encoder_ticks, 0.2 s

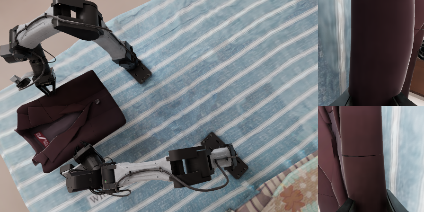R joints -38 105 72 -66 -52 -22, 315 -350 307, 42 68 -60, -16 -60 -79, 27. L joints -36 122 91 -21 43 -46, 358 -128 313, -3 -82 -57, -8 -56 82, 28. Camera 188 94 1245, -14 -14 -98, -71 70 0
1614,3238,2863,1293,1451,1802,27,1642,3432,3086,1809,2541,1524,28

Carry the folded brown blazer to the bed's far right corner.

1580,3299,2923,1210,1410,1728,0,1616,3500,3185,1812,2533,1510,0
